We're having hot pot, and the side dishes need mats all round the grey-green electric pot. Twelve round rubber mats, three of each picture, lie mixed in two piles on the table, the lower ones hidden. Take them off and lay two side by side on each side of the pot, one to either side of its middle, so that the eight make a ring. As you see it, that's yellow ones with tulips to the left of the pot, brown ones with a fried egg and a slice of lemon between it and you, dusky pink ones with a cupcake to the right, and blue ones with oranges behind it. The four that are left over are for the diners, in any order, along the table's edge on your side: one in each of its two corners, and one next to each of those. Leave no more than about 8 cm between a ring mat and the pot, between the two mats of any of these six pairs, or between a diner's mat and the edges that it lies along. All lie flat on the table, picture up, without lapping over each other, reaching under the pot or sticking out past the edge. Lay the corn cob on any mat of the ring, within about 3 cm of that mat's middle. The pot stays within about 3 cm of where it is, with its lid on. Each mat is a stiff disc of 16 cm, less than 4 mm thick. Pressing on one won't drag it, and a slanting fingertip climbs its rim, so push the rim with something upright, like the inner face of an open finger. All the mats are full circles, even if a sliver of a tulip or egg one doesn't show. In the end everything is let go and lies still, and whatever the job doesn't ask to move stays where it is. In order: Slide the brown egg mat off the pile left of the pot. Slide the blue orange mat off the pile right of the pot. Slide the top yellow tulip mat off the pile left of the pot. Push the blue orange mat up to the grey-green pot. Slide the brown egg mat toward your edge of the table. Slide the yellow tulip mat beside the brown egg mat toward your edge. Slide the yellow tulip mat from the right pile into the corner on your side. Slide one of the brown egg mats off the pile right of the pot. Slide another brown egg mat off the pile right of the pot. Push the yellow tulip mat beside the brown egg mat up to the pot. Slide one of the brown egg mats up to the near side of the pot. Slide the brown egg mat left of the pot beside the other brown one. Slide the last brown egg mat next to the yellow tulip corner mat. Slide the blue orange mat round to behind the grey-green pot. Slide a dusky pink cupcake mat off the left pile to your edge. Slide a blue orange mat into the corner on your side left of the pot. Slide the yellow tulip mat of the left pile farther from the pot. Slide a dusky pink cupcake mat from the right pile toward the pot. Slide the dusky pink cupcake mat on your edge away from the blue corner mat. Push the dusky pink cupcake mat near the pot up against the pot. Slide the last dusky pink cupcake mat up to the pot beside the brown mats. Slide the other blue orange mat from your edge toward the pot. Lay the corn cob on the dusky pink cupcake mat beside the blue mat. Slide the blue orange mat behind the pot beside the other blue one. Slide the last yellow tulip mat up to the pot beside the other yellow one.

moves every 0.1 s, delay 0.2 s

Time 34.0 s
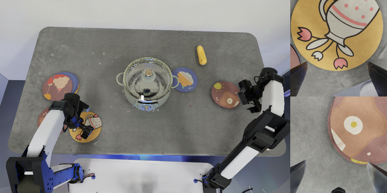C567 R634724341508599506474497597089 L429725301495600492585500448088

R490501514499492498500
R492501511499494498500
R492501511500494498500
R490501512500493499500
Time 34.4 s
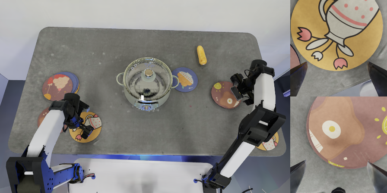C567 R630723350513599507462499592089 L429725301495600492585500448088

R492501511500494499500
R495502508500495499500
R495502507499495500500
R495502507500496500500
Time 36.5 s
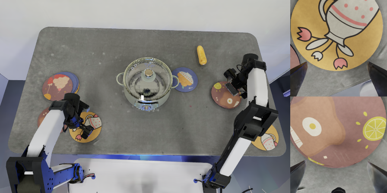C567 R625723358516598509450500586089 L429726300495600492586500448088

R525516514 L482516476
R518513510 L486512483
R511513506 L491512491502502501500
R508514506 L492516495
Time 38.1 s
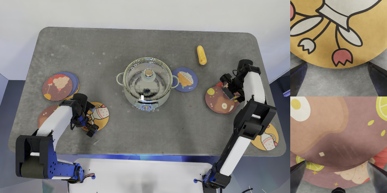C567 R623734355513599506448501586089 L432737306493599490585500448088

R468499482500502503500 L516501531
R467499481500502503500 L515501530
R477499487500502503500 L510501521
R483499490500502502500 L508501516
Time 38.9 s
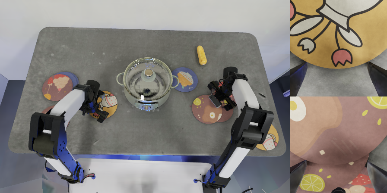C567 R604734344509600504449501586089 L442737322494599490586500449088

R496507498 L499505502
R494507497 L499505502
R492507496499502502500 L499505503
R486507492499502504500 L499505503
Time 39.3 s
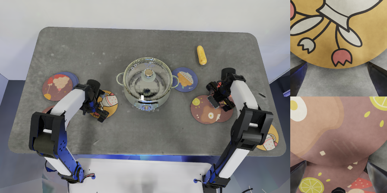C567 R603734344510599505449501586089 L442737322494599491586500449088

R481507488498502504500 L499504503
R469507480497501506500 L499504503
R458508473496501507500 L499505503
R453507471496501508500 L499505503
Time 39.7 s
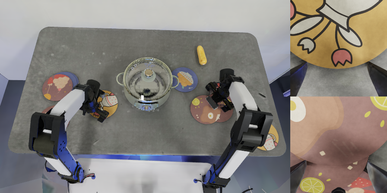C567 R602734343513599507450501586089 L442737322494599491586500449088

R455506472497501507500 L499504503
R460505475497502507500 L499504503
R461504476498502506500 L499505503
R461503476498501505500 L499505503
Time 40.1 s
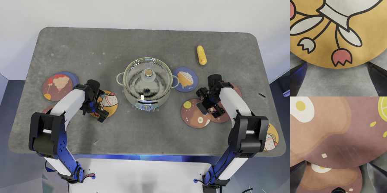C567 R588736335511599505449502586089 L442737322494599491586500449088

R460502476499501505500 L499504503
R463500478500501503500 L499505503
R465500479 L499505503
R466500479 L499504503
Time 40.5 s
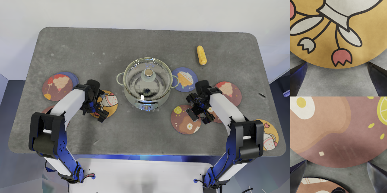C567 R574736327508600503448501585089 L442737322494599491586500449088

R467500479501502500500 L499504503
R467500478 L499505502
R472500481 L499505503
R475500482501502500500 L499504503
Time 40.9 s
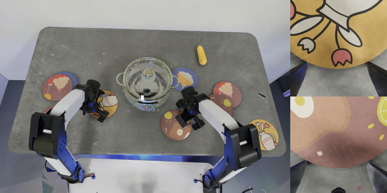C567 R561737320508600504447501585089 L442737322494599491586500449088

R474500481 L499504503
R478500483501502499500 L499505503
R483500487 L499505503
R492499492 L499504503
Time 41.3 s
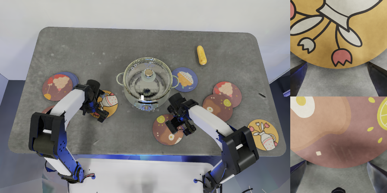C567 R551737314510599506447500585089 L442737322494599491586500449088

R498499497 L499504503
R500492499 L499505503
R500485499 L499505502
R500486500 L499504503
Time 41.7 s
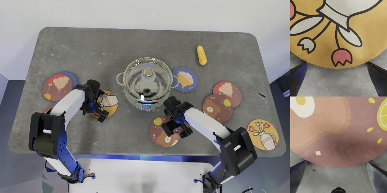C567 R548736312511599505448501585089 L442737322494599491586500449088

R500487500 L499504503
R501489500 L499505503
R501488501 L499505503
R501489501 L499504503
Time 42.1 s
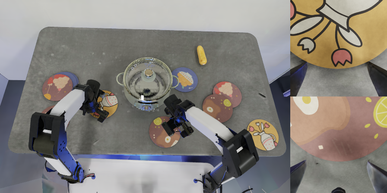C567 R548732311511599505448501585089 L442737322494599491586500449088

R500490500 L499504503
R500490500 L499504503
R500490501 L499505503
R500492501 L499505503
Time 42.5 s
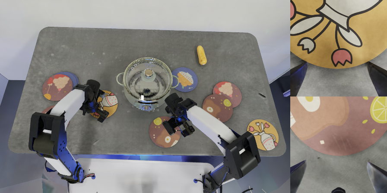C567 R548729312511599505448501586089 L442737322494599491586500449088

R500495500 L499504503
R499497500 L499504503
R499497500 L499504503
R499498500 L499505503
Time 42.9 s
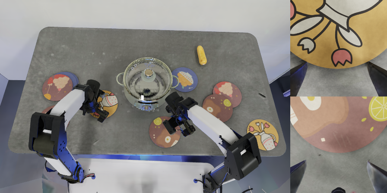C567 R548727312511599505449502586089 L442737322494599491586500449088

R499498501 L499504503
L499504503
L499505503
L499505502
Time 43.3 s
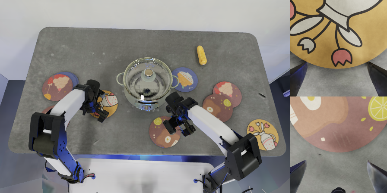C567 R548727312510599505449501586089 L442737322495599491586500449088

L499504503
L499504503
L499505502
L499505503
L499504503
R509499504500497500500 L499494502
R518499509500494500500 L498483501
R527499515500490499500 L492475499500504500500
R530499517500488499500 L486471498500508500500
R522499512500490499500 L487480497500508500500
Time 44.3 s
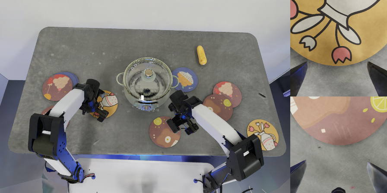C567 R553726314510599506445500584089 L442734322495599491586500449088

R523499512500489500500 L486489498500510500500
R528499515499488500500 L482495499500513501500
R533498518500487499500 L480496500501515501500
R530498518500486499500 L480497499501516501500
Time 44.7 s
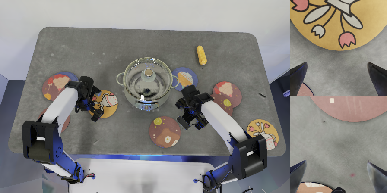C567 R563726320509599507436500577089 L437727321495600492580499440088

R531499518500486499500 L479498499500516500500
R531499517499486499500 L479498500500515500500
R531499517499486499500 L480498499501515501500
R532499517499486499500 L480498499501516501500
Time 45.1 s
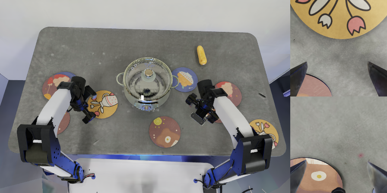C567 R576725326508599509425500566089 L430727321494600492568499427088

R532500517499486499500 L480498499501516501500
R532500517500486499500 L479498499501516500500
R532500517499486499500 L479498499500517500500
R529499515499488499500 L481498500500515501500
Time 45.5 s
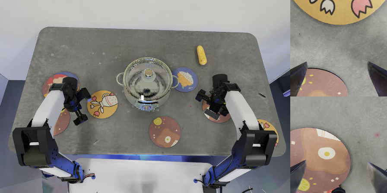C567 R589724333507599510416500554089 L423727320493600494554499416088

R527500514499488499500 L478498499500518501500
R528501513499488500500 L473498499501520500500
R524501511498489499500 L471498498501522500500
R519501507498491499500 L472498498500523500500
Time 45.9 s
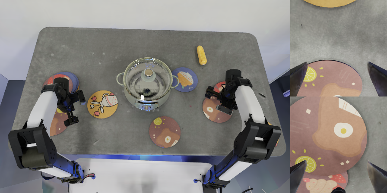C567 R601723340505599513409500541089 L415726320493600496536499407088

R508502502498495500500 L473498498500524500500
R503503499 L473498498500524500500
R501503498 L473498499500524500500
R501503498 L472498500500523500500
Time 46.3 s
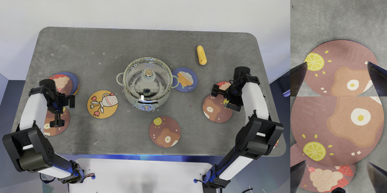C567 R607723343504599513406499533089 L404726319492600498510499401088

R501502498 L483499500500515499500
R501502498 L485500500500514499500
R501502498 L485500499500515499500
R501501499 L483499499500514500500
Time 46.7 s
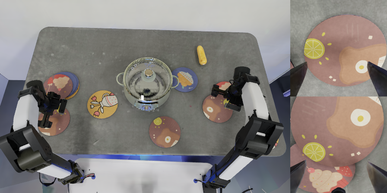C567 R607723343503599513406499533089 L395726319492600500487499401088

L486499500500512500500
L489499500500510500500
L490500499500508500500
L491500499500507500500
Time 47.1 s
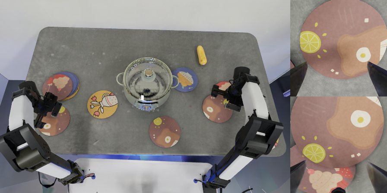C567 R607724342503599512406499533089 L389726319492600502472500404088

L494500500500505499500
L494499500500505499500
L493499499499506500500
L493500498499506500500
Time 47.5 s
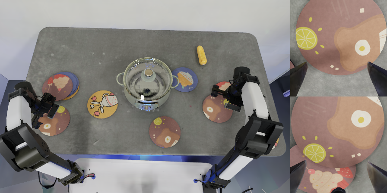C567 R607724342504599512406500533089 L387726319493600503465500406088

L496500498499504500500
L498500499
hold
hold
